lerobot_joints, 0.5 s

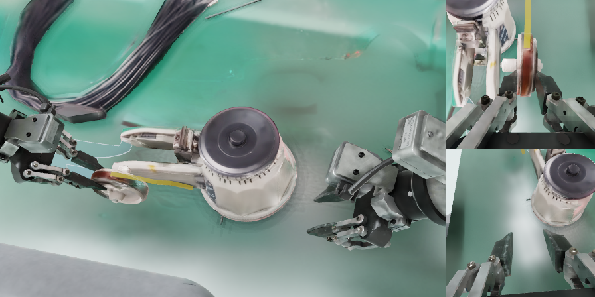R joints -49 -33 -1 134 63 0 -43, 244 -178 196, 4 61 -79, 100 -6 0, 41. L joints 78 34 -28 -135 -67 2 33, 256 125 173, 1 -62 -79, -100 -2 0, 20. Camera 33 -199 791, 42 23 -88, 21 -96 -15
{"right_j1.pos": -49.1, "right_j2.pos": -33.4, "right_j3.pos": -0.6, "right_j4.pos": 134.5, "right_j5.pos": 63.3, "right_j6.pos": 0.0, "right_j7.pos": -43.3, "right_grip.pos": 47, "left_j1.pos": 77.9, "left_j2.pos": 34.2, "left_j3.pos": -27.9, "left_j4.pos": -134.9, "left_j5.pos": -66.9, "left_j6.pos": 1.5, "left_j7.pos": 32.7, "left_grip.pos": 23}

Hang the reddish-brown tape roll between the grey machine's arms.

{"right_j1.pos": -49.1, "right_j2.pos": -33.4, "right_j3.pos": -0.6, "right_j4.pos": 134.5, "right_j5.pos": 63.3, "right_j6.pos": 0.0, "right_j7.pos": -43.3, "right_grip.pos": 47, "left_j1.pos": 87.0, "left_j2.pos": 23.3, "left_j3.pos": -29.3, "left_j4.pos": -118.1, "left_j5.pos": -64.9, "left_j6.pos": -12.6, "left_j7.pos": 43.2, "left_grip.pos": 0}
